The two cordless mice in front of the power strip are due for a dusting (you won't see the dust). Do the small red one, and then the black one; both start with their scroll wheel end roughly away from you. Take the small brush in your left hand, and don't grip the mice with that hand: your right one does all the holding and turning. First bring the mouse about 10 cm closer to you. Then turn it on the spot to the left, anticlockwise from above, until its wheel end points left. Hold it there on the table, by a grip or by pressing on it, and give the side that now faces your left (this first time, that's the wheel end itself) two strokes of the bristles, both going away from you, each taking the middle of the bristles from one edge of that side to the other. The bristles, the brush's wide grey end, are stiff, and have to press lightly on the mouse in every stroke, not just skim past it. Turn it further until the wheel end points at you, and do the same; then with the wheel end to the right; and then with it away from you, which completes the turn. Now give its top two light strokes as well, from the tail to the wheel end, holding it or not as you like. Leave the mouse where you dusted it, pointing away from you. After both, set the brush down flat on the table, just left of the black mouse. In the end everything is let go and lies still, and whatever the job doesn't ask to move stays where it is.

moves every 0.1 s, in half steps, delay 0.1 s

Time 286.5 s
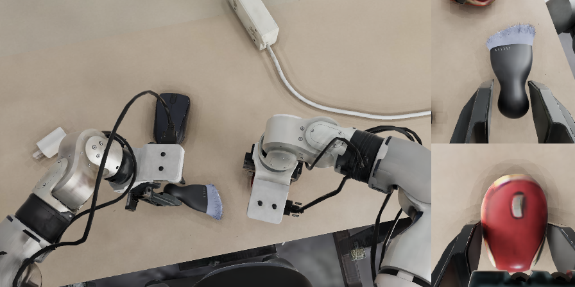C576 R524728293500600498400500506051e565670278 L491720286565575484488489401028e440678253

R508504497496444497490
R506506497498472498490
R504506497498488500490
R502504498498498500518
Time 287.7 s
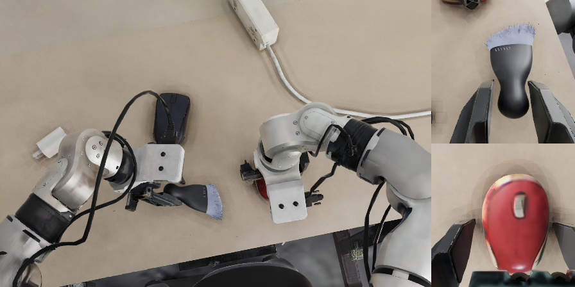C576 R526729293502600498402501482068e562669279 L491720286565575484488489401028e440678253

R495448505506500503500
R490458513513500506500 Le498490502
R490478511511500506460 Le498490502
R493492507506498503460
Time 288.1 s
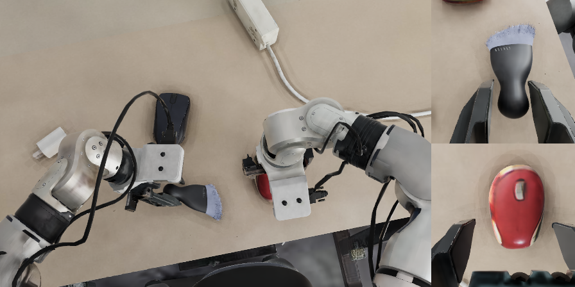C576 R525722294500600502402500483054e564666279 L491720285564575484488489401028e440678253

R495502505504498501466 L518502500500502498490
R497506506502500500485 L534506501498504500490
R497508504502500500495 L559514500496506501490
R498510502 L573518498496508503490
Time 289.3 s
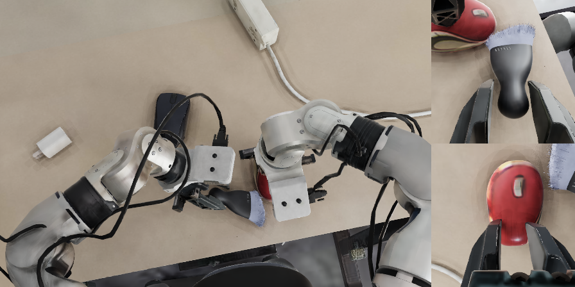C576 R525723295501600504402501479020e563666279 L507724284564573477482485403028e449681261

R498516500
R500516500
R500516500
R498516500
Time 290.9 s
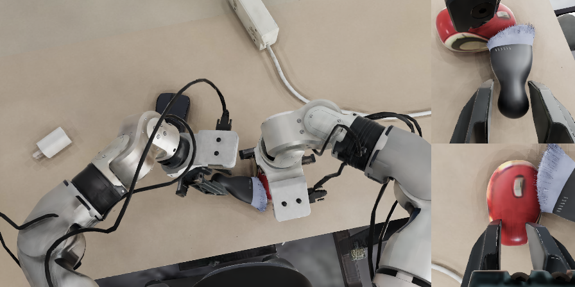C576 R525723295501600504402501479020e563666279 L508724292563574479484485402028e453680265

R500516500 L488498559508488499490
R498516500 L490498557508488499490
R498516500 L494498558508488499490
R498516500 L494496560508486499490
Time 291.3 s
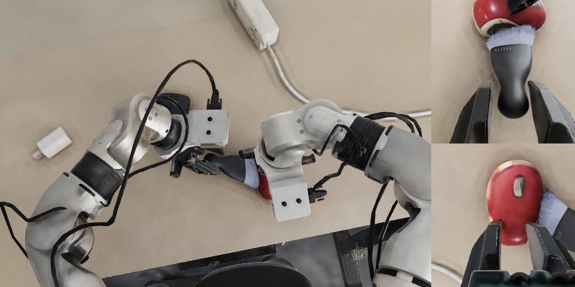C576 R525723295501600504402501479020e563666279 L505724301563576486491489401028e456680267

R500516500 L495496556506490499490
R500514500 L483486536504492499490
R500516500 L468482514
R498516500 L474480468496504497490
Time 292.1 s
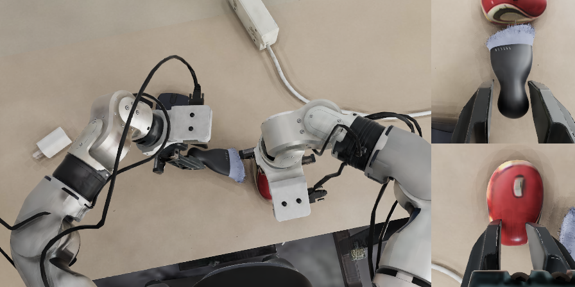C576 R525723295500600504402501479020e563666279 L501721296563576484488489401028e451678264

R498516500 L552526412490516497490
R498516500 L550522444492510497490
R498516500 L540510473494504499490
R498516500 L524502499
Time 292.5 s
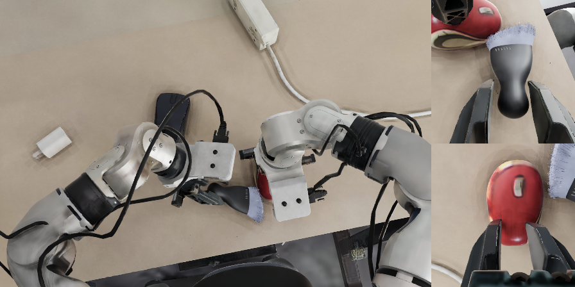C576 R525723295500600504402501479020e563666279 L509724286563575477481487403028e450681262

R500516500 L515500508
R500516500 L499500524500494500490
R498516500 L487500539502490500490
R498516500 L483500548504490499490
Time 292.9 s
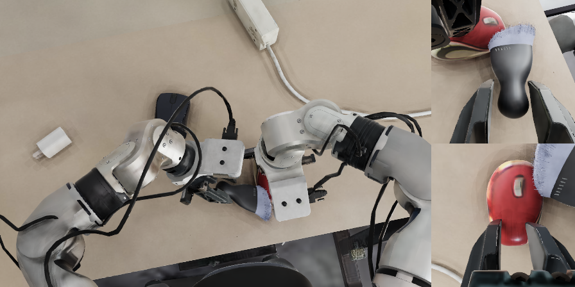C576 R525723295500600504402501479020e563666279 L509723288563574477482485403028e453681264

R498514500 L482500556506488499490
R500514500 L486498557506488499490
R500516500 L488498559508488501490
R498516500 L492496557508488499490
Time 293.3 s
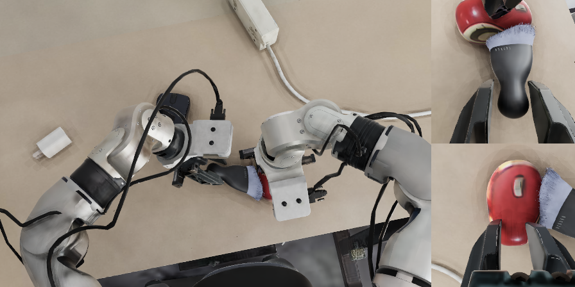C576 R525723295500600504402501479020e563666279 L506724296564575482488487402028e454680266

R498516500 L494498558508488499490
R498516500 L494498562508486499490
R500514500 L497494556506490499490
R500514500 L485486536504494499490
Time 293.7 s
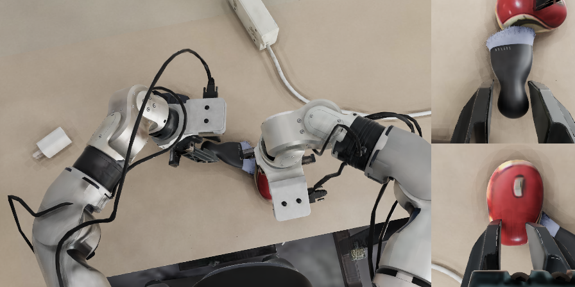C576 R525723295500600504402501479020e563666279 L505724306564576490495491401028e457679268

R498516500 L468482514
R498504500498502502500 L460476464498502500490
R498494502498498502500 L462474424496506497490
R496492499498498502540 L470482393495512495490
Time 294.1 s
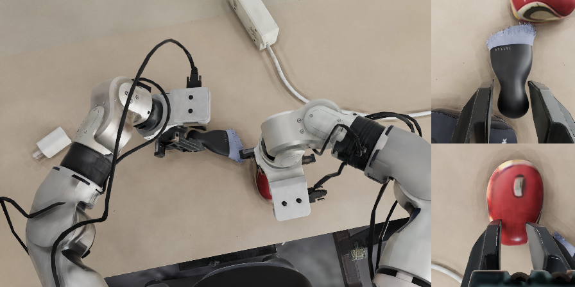C576 R525723295500600504402501479020e563666279 L496721303563577491496492400028e452677265

R496490499500498502540 L473494385493516493490
R496490499500500502539 L481498413495512493490
R496490499500500502520 L490498438497510494490
R494498497502500502508 L502494470499506496490
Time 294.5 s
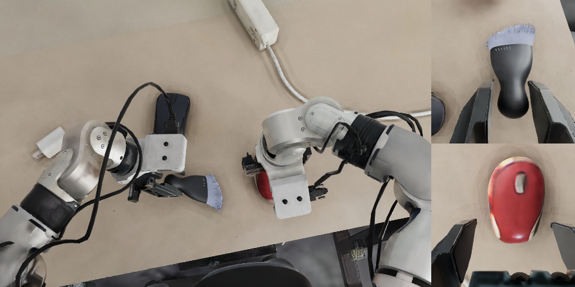C576 R525723295500600504402501480072e564666279 L491721287563576485489489401028e442677255

R497506494506500503500 L502496486
R499520492512500504500 L505498495
R501532490516498504500
R497530494516498504500
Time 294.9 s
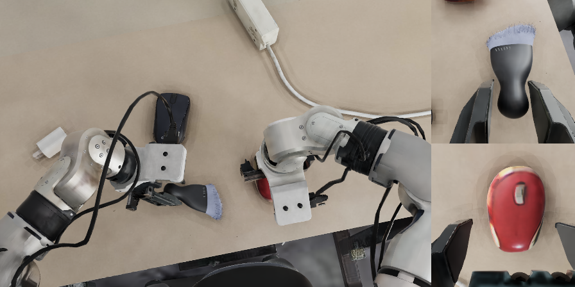C576 R526726293499600507402501480073e565668278 L491720286563576484487489401028e440676253

R494524499516498504500
R496512503510500503500
R497504504
R497498504
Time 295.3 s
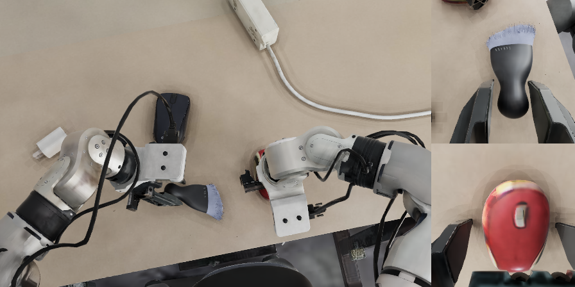C576 R525730292498599513402500479073e567670277 L491720286564575484488489401028e440676253

hold
hold
R498496502502500500467
R498496502504502503467
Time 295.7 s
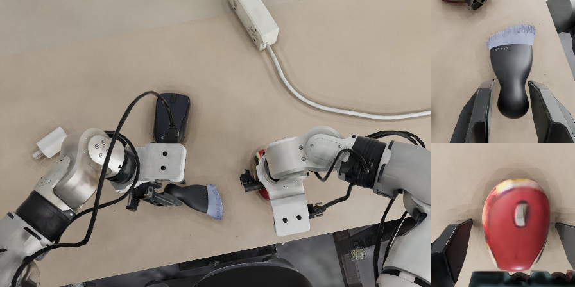C576 R525730293498599513402500480060e567670277 L491720286564575483488488401028e440676253

R498496502502502502480
R498498500502500500489
R498498500500486500489
R498496500500474500489
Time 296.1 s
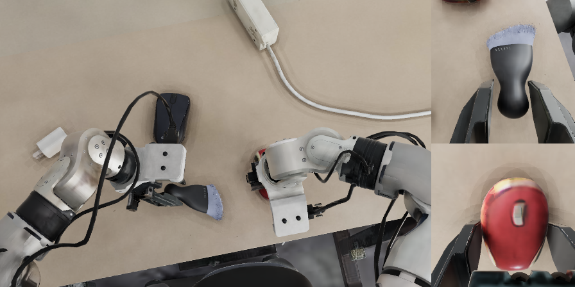C576 R525729292497599514402500479051e567670277 L491720286564575483488488401028e440676253

R500496502500444500490
R502498502500422498490
R506500501501398496490
R510500501501386494490
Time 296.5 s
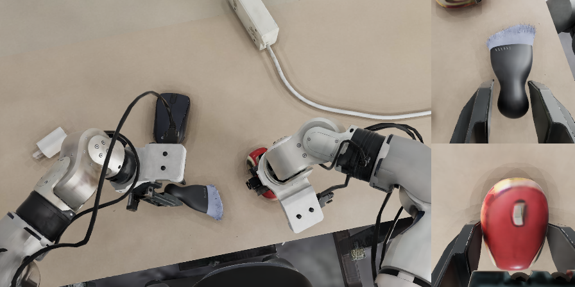C576 R523729292489599510420497440051e565668278 L491720286564575483488488401028e440676253

R513498506503380494490
R517496510507380493490
R518498515509390491490
R510500513509396495490
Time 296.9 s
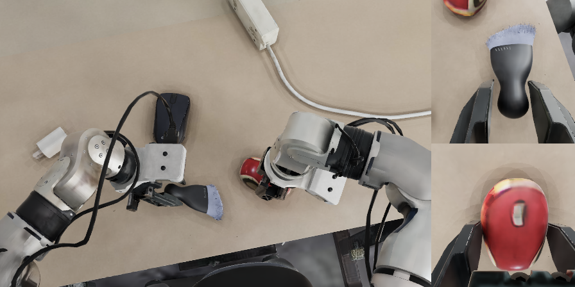C576 R524727294484599503480499402051e561664279 L491720286564575483488488401028e441677254

R512510500501422496490 L510504503
R520522487495446495490 L522508505500502498490
R520528487493474495490 L537514509498504500490
R513522496496488497490 L545518512498504502490
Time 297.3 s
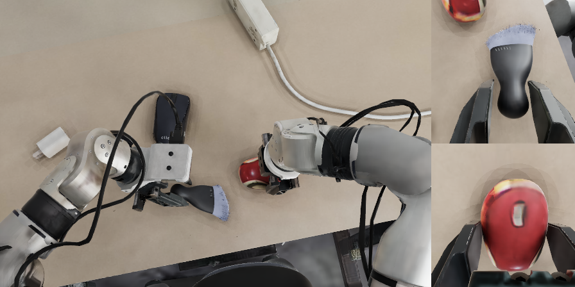C576 R525728293484599497519500402051e556651279 L495721286565573481486487402028e443678255

R512514504e482490500 L541518513
R509506505e480484499 L529516512499502504490
R511506506 L513510510
R511506506 L503504508
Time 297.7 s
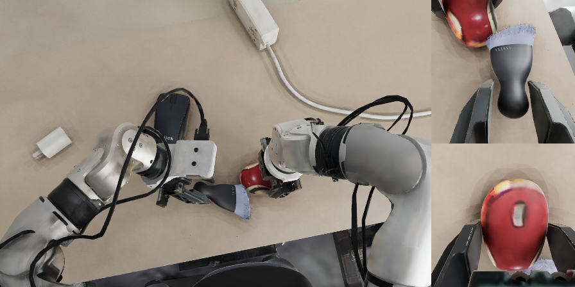C576 R525729293485599495522498402051e553650279 L503723287565573479484486402028e447680259

R511506506 L495502505
R511506506 L497500506
R511506506 L497500504
R509506505 L497500504
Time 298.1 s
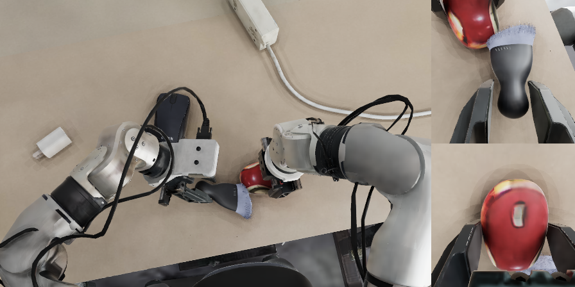C576 R525729293484599495522498402051e553649279 L502724287565573479485486402028e447680260

R511506506
R511506506
R509504505
R509504505
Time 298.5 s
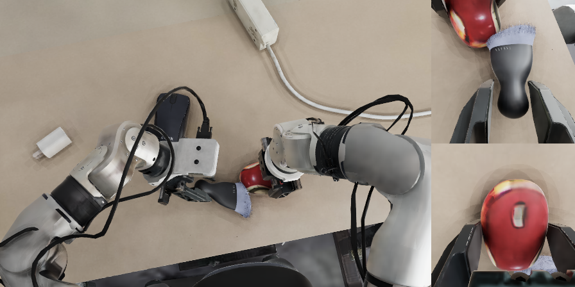C576 R525729293484599495521498402051e553649279 L502724288564574480484487402028e447680260

R509504505
R509504505
R509504505
R509504505
R509504505
R509504505 L504498501
R509504505 L508498499
R510504503 L511500506502498502490
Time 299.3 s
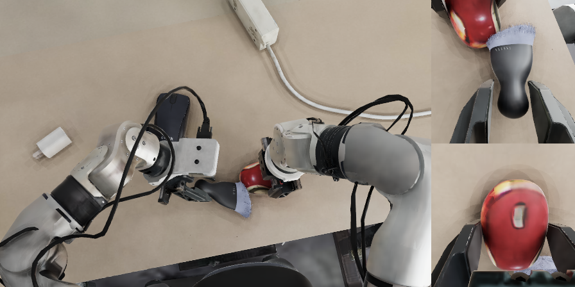C576 R525730293484599495521498402051e553649279 L502723288564574480484487402028e448680260

R509504505e486490498 L511500510
R509504505e484488498 L501500522502496500490
R509504505 L491500535502494500490
R510504503 L488500547506490499490
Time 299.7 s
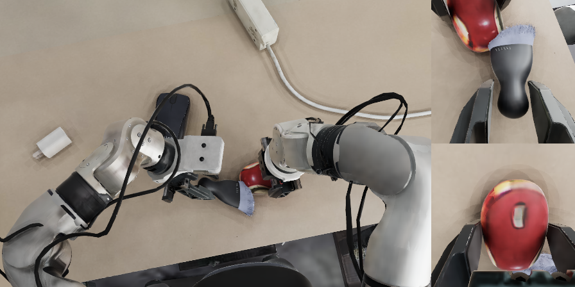C576 R525730293484599495521499402051e551648279 L503723290563575480485486402028e449680262

R510504503 L489500551506490499490
R508502503 L491500551508490499490
R508502503 L495498556508488499490
R510504503 L497496552508490499490
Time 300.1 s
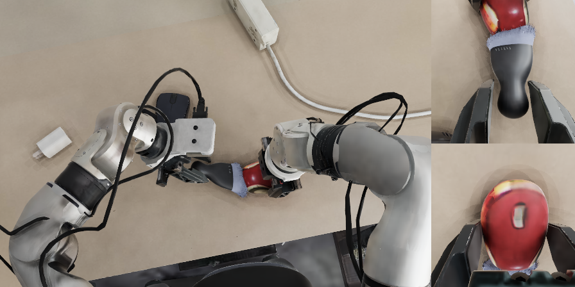C576 R525730293484599495521499402051e551648279 L500724297563576484490487401028e451680264

R510504503 L497496554508490499490
R510504503 L485488536508492499490
R510504503 L474480517504496497490
R510504503 L478478467498506498490
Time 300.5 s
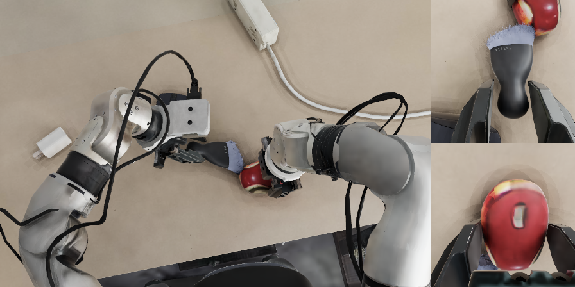C576 R525730293484599495521499402051e551648279 L497723304563577491496491400028e452679264

R510504503 L493478430495514495490
R510504503 L525500406491518495490
R510504503 L547520405491518495490
R510504503 L548518440495512495490
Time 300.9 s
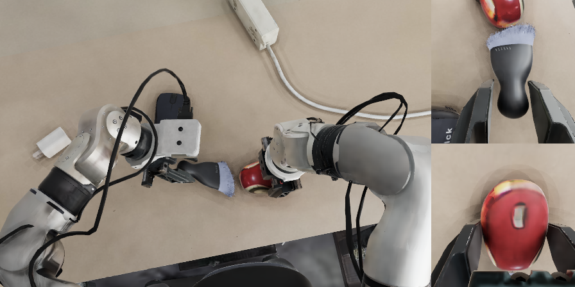C576 R525730293484599495521499402051e551648279 L498722291563576483487488402028e447678261

R510504503 L538510475496506497490
R510504503 L524504501
R510504503 L515502508498498500490
R510504503 L499500524500492500490
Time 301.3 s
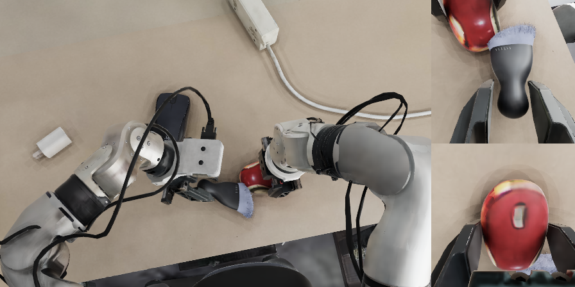C576 R525730293484599495521499402051e551648279 L503723288563575480484487402028e448680261

R510504503 L491500535502492500490
R510504503 L488500545504490499490
R510504503 L489498549506490499490
R510504503 L491498551508490499490
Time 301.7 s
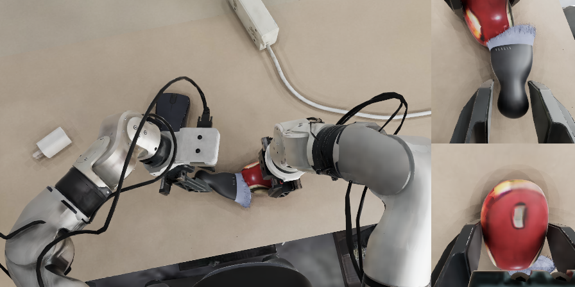C576 R525730293484599495521499402051e551648279 L501724293563575481488486402028e450680263

R508502503 L495498556508488499490
R508502503 L497496552508490499490
R506502503 L497496554508490499490
R506502503 L485488536508492499490
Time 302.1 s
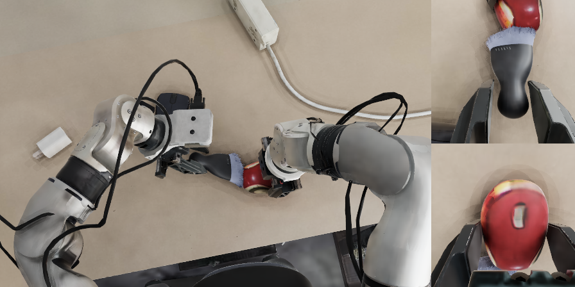C576 R525730293484599495521499402051e551648279 L499724301563577487493489401028e452679264

R508502503 L474480517504496497490
R508498503503508496523 L470474470500502498490
R508492503503514496523 L475472434499506496490
R502476498498530500515 L481484413495510495490
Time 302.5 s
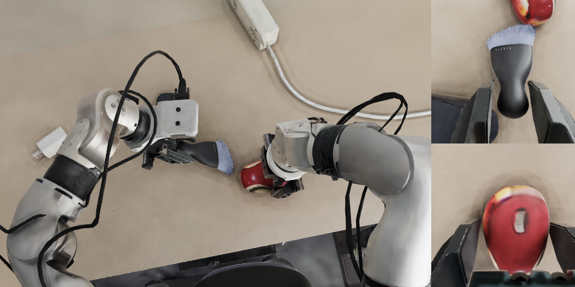C576 R527730294486599498517500401071e551647279 L493720299563577491495492400028e448677262

R497460496498540502500 L490494412495512495490
R494460497498544502500 L497498435497510496490
R495470493496540499500 L498500455497506496490
R495470493496562497500 L503500478499502496490
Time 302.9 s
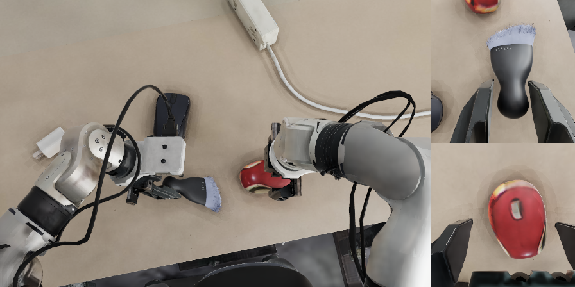C576 R527724294487599501493500400073e551643277 L490720287562577485490489401028e441676254

R494460497497586496500 L501500490
R493460493495610495500 L503498496
R491464491490622497500
R489474488488630498500e502498498
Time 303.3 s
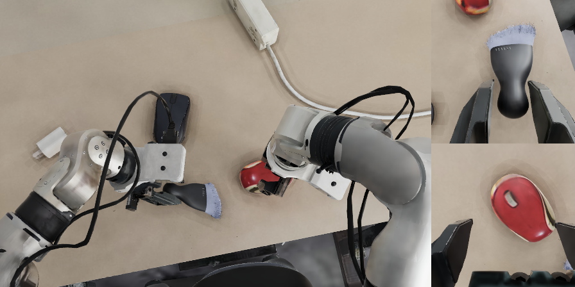C576 R526718294494600508438503421073e550641276 L490720286563577485489490401028e440676253

R489482490488632500500e510502499
R487490490488632502500
R485496492489632505500
R489504494489634505500e524506499
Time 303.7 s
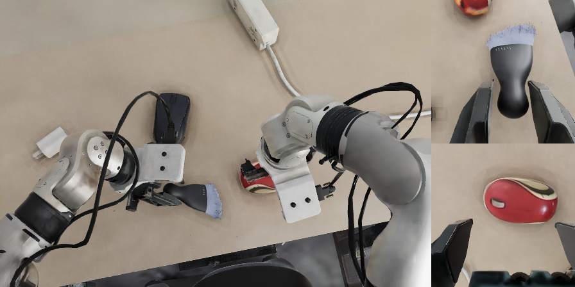C576 R525717293501600504401502488073e552641276 L491720286563576485489489401028e440676253

R491508495489636505500e530514502
R486508496491634509500
R484508496493632509500
R490510497495624509500
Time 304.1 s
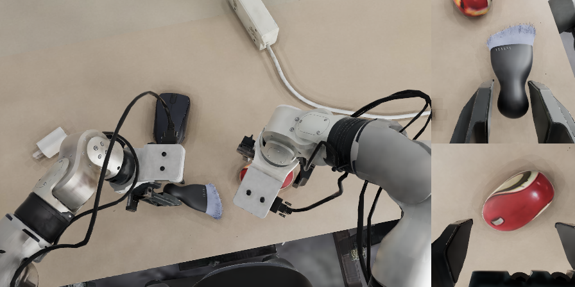C576 R523719293500600498422501563073e554642276 L491720286564576485489489401028e440676253

R494508497497616508500
R496504497497586506500
R498502498497560504500e514514504
R496498499499530504500e514512504
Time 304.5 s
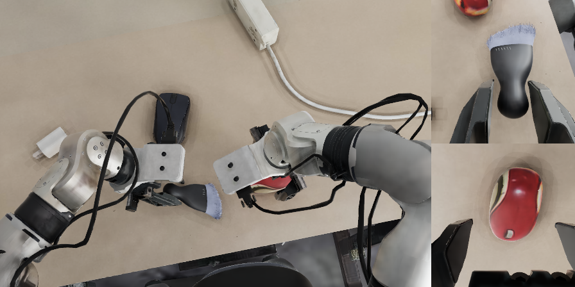C576 R523721293497600497468502595073e555643277 L491720286564576485490489401028e440676253

R494494501502512502500
R492492503
R492494503
R492494503
